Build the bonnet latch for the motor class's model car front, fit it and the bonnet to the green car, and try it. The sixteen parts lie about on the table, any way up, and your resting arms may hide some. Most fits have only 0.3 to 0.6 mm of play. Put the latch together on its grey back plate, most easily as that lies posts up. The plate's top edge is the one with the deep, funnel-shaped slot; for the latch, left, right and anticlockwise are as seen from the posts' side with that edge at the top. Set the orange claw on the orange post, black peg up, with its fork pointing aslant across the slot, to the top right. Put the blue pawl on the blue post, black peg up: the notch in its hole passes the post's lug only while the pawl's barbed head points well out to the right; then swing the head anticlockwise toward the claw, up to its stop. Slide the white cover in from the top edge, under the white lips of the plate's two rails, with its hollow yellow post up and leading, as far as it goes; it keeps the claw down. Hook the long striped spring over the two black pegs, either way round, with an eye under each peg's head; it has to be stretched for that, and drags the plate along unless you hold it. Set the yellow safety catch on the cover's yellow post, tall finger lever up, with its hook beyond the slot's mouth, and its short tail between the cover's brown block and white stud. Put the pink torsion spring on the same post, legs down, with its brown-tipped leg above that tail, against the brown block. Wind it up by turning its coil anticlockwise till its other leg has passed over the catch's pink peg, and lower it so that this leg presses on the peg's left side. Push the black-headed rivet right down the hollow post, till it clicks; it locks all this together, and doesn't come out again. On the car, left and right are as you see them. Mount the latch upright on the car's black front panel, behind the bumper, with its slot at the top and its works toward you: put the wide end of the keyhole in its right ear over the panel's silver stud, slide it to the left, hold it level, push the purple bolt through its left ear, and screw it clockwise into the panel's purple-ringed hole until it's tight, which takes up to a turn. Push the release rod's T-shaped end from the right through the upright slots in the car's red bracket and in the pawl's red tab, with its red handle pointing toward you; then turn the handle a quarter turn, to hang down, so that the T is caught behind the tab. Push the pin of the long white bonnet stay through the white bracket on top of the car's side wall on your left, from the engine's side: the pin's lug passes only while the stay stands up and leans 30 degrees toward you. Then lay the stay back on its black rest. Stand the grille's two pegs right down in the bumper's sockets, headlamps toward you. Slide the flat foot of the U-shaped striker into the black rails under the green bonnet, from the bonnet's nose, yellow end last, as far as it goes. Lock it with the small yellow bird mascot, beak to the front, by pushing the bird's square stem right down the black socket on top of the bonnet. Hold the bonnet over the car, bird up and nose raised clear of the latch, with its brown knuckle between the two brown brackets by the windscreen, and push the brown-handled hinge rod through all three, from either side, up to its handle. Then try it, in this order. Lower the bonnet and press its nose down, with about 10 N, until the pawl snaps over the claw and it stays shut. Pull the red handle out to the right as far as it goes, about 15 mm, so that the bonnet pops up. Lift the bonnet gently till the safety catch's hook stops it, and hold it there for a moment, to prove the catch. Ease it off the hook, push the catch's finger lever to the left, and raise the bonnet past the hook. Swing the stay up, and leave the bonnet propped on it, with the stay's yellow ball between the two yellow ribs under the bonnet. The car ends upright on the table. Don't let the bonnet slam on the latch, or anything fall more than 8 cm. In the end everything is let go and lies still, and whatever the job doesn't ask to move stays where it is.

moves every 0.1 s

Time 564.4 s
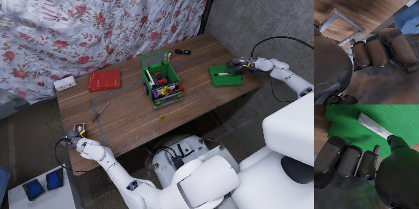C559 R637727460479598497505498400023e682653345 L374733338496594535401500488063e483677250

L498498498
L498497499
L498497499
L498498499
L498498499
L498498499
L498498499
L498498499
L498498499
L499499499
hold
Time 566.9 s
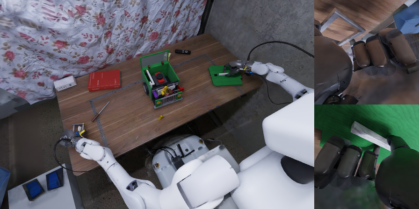C559 R635734460479598498504499400016e679657346 L374732338496594535401500488063e483677250

R500500500500501500476
R500500499500500500492
R500500500500500500492
R500500500500500500492
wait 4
R500492499 L513496495501503498490
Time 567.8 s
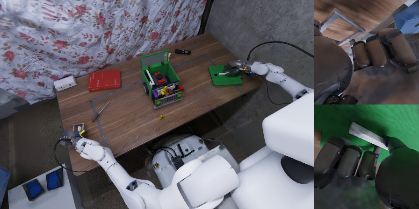C559 R635734460478598498503499400010e680656345 L375732338496594535401500489063e483677249

R499483499 L527493490501505496490
R500477500500499501492 L533493486501507496490
R500483501 L522495490501505497490
R494483493501496502492 L522494492501505497490
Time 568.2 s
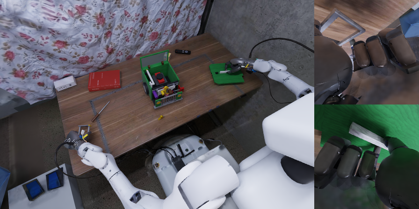C559 R634728459477597497505498400010e682654344 L385729334504593537400506496063e487677239

R485480486500493504492 L529491496502507495490
R482476483500492505492 L535490495503509494490
R489483490500495504492 L523494496502506497490
R489485488500494504492 L522494496502506497490
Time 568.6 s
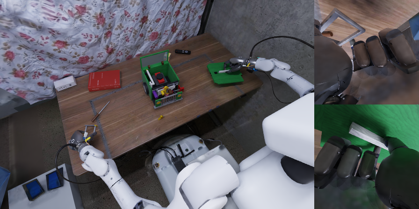C559 R628720454471596495514499401010e684652342 L396726332514591539401512507063e490676231

R485482484500492505492 L531492498502508494490
R481478482500491506492 L535490497502509494490
R487484489501494504492 L523493498502506497490
R487485489501494503492 L523494499502506496490
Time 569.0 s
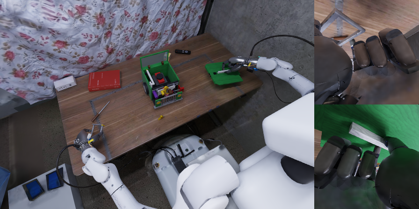C559 R622714448465593491524500403010e685651342 L408722332524589540403518517063e493675225

R483481485501492505492 L531492499502508494490
R480476482501490506492 L535490500503509494490
R488484488501494504492 L523494499502506496490
R488485489501494503492 L523494499502506496490e501494489
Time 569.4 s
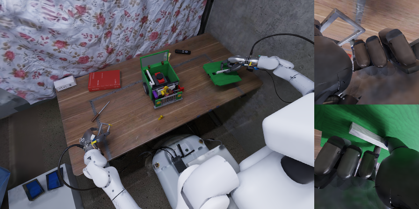C559 R615707442460591488534503406010e686651341 L419719332534585540407525528063e495674221

R483481484501492504492 L530491500502508494490e502493488
R479477482502490505492 L535490500502510494490
R486483489502493504492 L522493501502506497490
R486484489502493504492 L522493501502506496490
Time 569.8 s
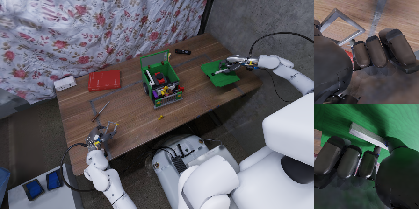C559 R609701435457589485544507411010e685650342 L430715332544581538413530538063e496672217

R483481485502492504492 L531491502502508494490
R479478482502491505492 L535489502503509494490
R486484488502493504492 L523493501502506496490
R486484488502493503492 L522494501502506496490
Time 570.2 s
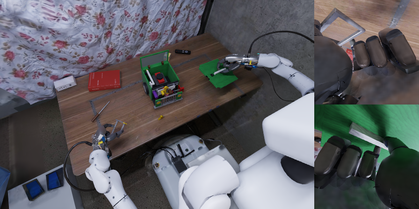C559 R603695430453587483552511416010e685650343 L440712333553577535419534547063e497672216

R483481485503492504492 L530490503503509494490
R479476482504490505492 L535489504503510493490
R485483488502493503492 L522493502502506496490
R485484488502493503492 L523493503502506496490
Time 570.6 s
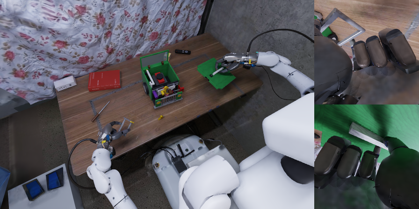C559 R596688423451585480561517423010e684650344 L452708334563571531428538558063e497671215

R482481484503492504492 L531491504502509494490
R479477481504490505492 L537490505503510494490
R486484488503493503492 L524493504502507496490
R485484488503494503492 L525493505502507496490e496498500
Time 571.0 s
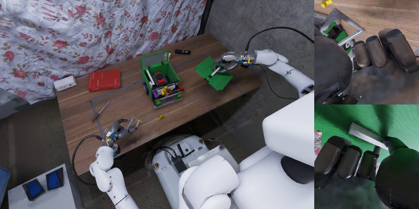C559 R589681417449583478568523430010e683650346 L463704336571565526438541566063e497671215

R482480484504492504492 L530491506502509494490
R479476480505490505492 L536490506503511493490
R485484488503494503492 L524493505502507496490
R485484487503494503492 L523493505502507496490
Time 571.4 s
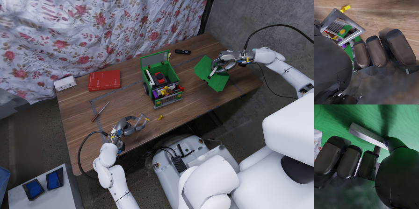C559 R583674411448582477573530439010e682650348 L474701337578559519449544574063e496671216

R482481484504492504492 L531490507503509494490
R479476481506490505492 L536488508503510493490
R485483487504493504492 L524492506502507496490
R493491495502497502492 L523492507502507496490
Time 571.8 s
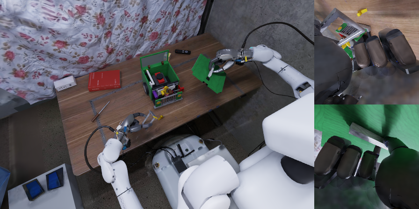C559 R577668406446581476577537448010e680651350 L485697340584552512461545580063e495673219

R498497499 L530490508503509494490
L535488509504511493490
L524492506502507496490
L523492507502507496490
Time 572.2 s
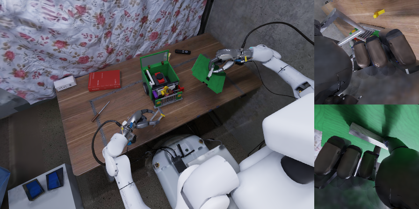C559 R577668406446581476578537449010e679651350 L496694342589545504473544586063e494674223

L530490509503509494490
L535488511503511493490
L523492507502507496490e493502511
L523492508503507496490e494502511
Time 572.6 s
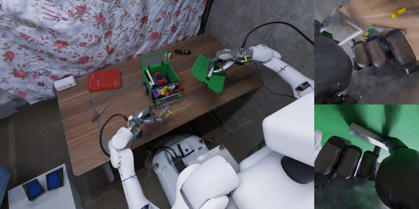C559 R577668406446581476578537449010e680651350 L507690345592539495487543589063e492676228

L529490509503509494490
L535488511503511493490
L523492508502507495490
L523492509503507495490
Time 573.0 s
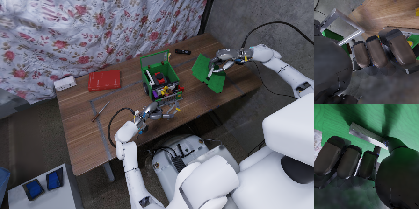C559 R577668406446581476578537449010e680651350 L518686349594532486500540592063e491678234

L529490512503509494490
L535487514503511493490e493505527
L523490509502508495490e492501518
L521492509502508496490
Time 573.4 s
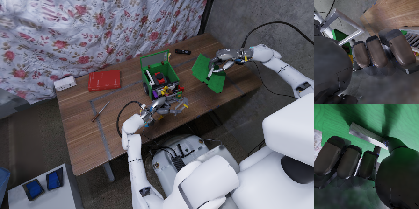C559 R577668406446581476578537449010e679651350 L528682353594525476514537592063e490680243

L527491513503509494490
L534487516504510493490
Re498505498 L522491510503507495490e496501521
Re498505498 L520490513503507495490e494499526
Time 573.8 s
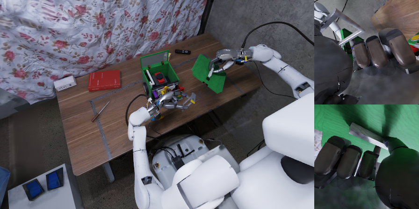C559 R577668405446581476578536449010e679652350 L538678358592519466527531591063e490682253

L521492517502508495490
L523490518503509495490
L519491516502507496490
L511494510501504498490
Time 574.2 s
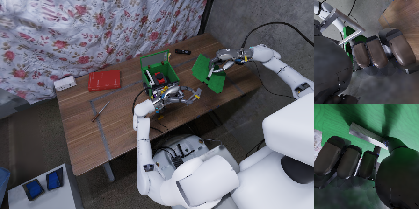C559 R577668406446581476578537449010e679652350 L545676364590514458537527589063e491682264

L508495508501503498490e493495512
L508495508e492494511
L508496507
L507496506
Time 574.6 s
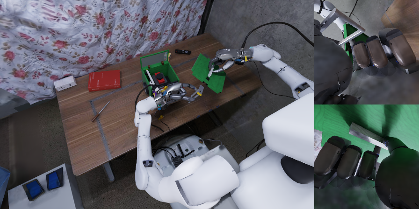C559 R577668406446581476578537449010e679652350 L548674367589513457539526588063e490681268

L506496506501502500490
L506496505
L505496505
L505496505500501499490e495496507
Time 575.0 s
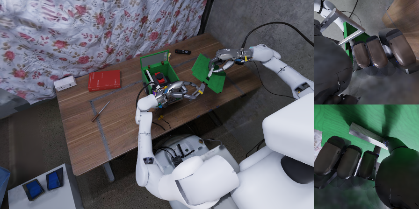C559 R577668406446581476578537449010e679652350 L549672369589513455540525588063e490681271

L504497504e494496505
L502500501
hold
hold
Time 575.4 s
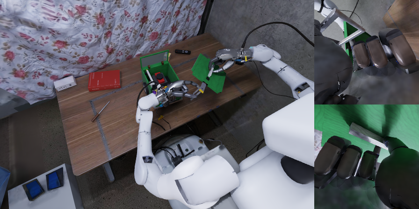C559 R577668406446581476578537449010e679652350 L550672369588513455541525588063e489680272

hold
L502503500
L504505501501500499490
L503504501
L504504501
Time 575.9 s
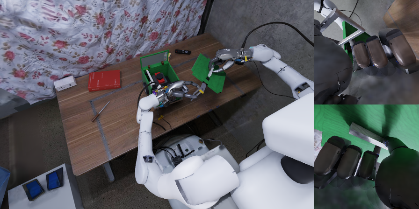C559 R577668406446581476578537449010e679652350 L551673370589512455541524588063e489680272

L505505500
L505504500
L503502500
hold
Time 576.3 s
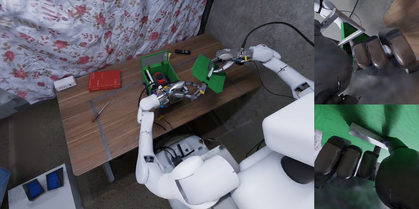C559 R577668406446581476578537449010e679652350 L552674370588512455541524588063e490681273

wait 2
L503501503501500499490
L505501506
L504501505
L501500503
